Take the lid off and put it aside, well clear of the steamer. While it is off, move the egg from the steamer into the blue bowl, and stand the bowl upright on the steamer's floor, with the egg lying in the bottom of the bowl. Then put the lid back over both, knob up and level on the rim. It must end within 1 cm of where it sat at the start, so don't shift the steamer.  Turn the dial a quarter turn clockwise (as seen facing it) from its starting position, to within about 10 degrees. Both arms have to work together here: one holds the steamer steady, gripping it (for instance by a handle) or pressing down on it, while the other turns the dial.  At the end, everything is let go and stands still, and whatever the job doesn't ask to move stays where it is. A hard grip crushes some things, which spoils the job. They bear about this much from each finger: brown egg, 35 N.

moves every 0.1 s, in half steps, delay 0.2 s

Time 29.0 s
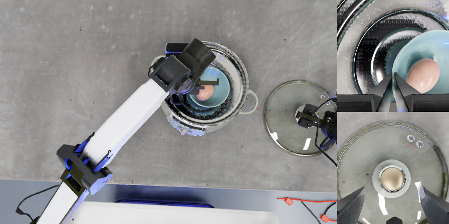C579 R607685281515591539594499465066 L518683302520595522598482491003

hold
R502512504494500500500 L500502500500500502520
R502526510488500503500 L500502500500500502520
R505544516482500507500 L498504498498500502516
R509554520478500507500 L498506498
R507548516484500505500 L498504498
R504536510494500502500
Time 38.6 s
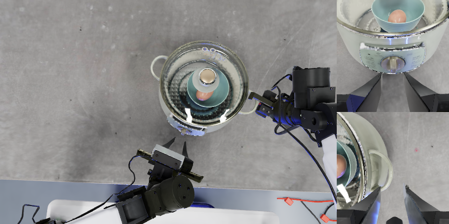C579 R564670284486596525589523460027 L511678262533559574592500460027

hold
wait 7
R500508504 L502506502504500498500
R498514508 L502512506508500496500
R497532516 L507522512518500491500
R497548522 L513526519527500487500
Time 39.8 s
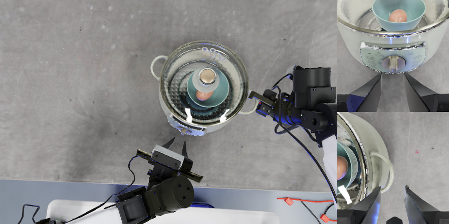C579 R564670284486595527588524460027 L510680263532558575592500460027

R495548520 L515520521525500487500
R495540516 L515508521520500489500
R495530512 L515500521512500491500
R496528508 L509504522506500498500
R498518504500502500494 L507502514502500500494
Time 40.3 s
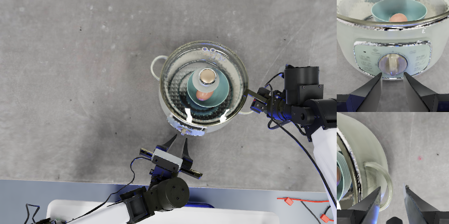C579 R564679288486595526588524460027 L513686267536544582592499461027

R498510502500502500494 L504500506500502500494
R498504500500502500488 L502500500500502500488
R498504500498500500488 L500502500500502500489
R500504498498500500490 L502502500500502500493
R500504498498500498493
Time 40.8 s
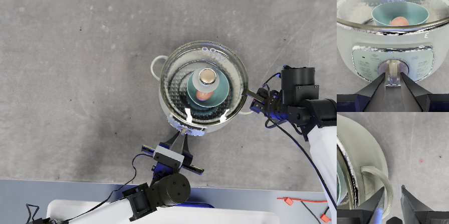C579 R563681289486595527588525460012 L513686268535543583592499461013

R502502498498500498495
R502502498498502498495
R502502498498502498495
R502502498498502498504 L500500500507508514500
L500500502513516529500
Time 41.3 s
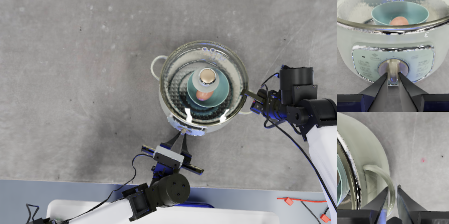C579 R563681289486595527589524460009 L513686268535543583592500461013

L500500502525530555500
L500502502531538573500
L502502502536546586500
L502502502540550594500
L502504502540552596500
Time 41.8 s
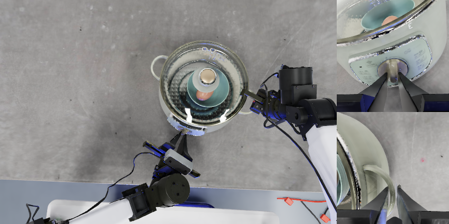C579 R563681289486595526588524460009 L513686269536543583572544447013

L502504500540552596500
L502504500536546588500
L500504500532542581500
L500504500525532561500
L500506500518526547500
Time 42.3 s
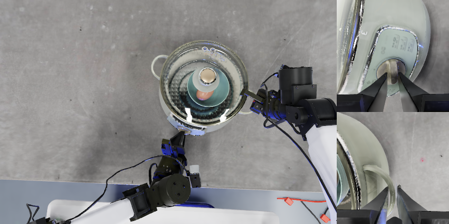C579 R563681289486596526588524459009 L513685269536543583504588452014

L500504500509514526500
L500504500503506512500
L500504500
L500504500
L498504500
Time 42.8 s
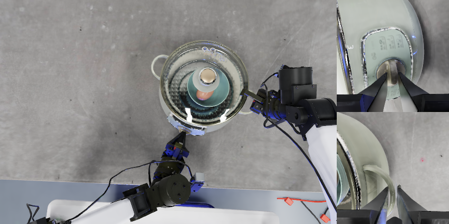C579 R563681289486596526588524459009 L513685269536544583481590461014

L500504500
L500504500
hold
hold
L500504500
L500504500
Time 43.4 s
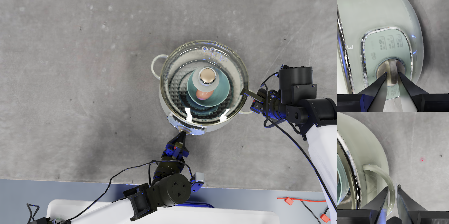C579 R563681289486596526588524459009 L513685269536544583480590461014

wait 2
L500500498498502500504
L498496494
R500500500500500500517 L495494486498500500508
R500502500500498500517 L491490478500498498506
R500488498502498502512 L487474469496498500500
R496472498 L484460467492498502500
R502452492 L483442469486496505500
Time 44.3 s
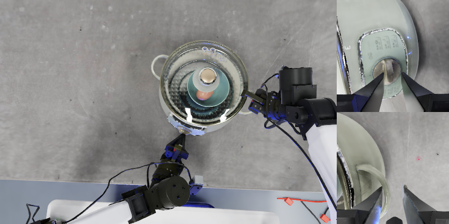C579 R564682288488596524588522458024 L512685265537547580478588458022

R509438488 L481436469480496509500
R519428479 L483448473482496509500
R527428471 L485470479486498509500
R519442475 L489490486492498506538
R509458484 L496494492498500502538
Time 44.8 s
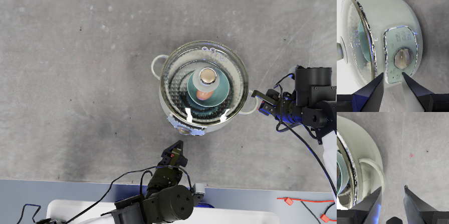C579 R569670284488596526588522457025 L510672260533558574475581448022

R498476494502496502536 L500494496500500498526
R494484500502496502536 L500492496502500498508
R492488504504496504522 L500490498
R492490506504496504505 L500490498
R492492506504496504500 L500494500
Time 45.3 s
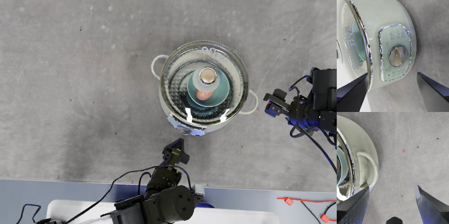C579 R571666281488596524588522458059 L509672259533560573473580446060

R492492506504496504500 L498496500
R494494504 L498496500
R496494504
R498496502
hold
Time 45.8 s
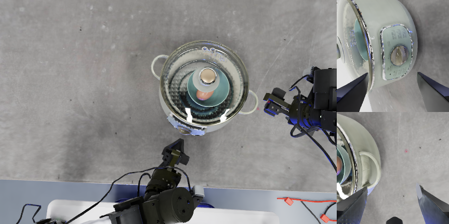C579 R570665282486596525588523459060 L509672259533559573474580447060

hold
hold
hold
hold
hold
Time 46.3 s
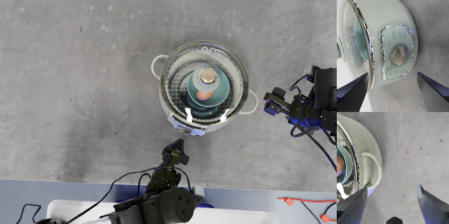C579 R570665282486596526588524459060 L509672259533559574474580447060

hold
hold
hold
hold
hold
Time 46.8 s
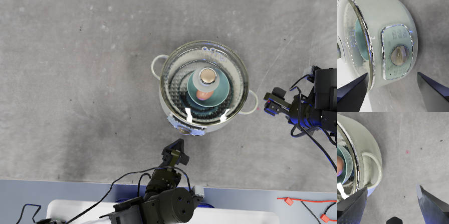C579 R570665282486596526588524459060 L509672259533559574474580447060

hold
hold
hold
hold
hold
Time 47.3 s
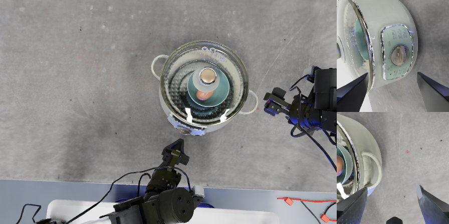C579 R570665282486596526588524459060 L509672259533559574474580447060

done
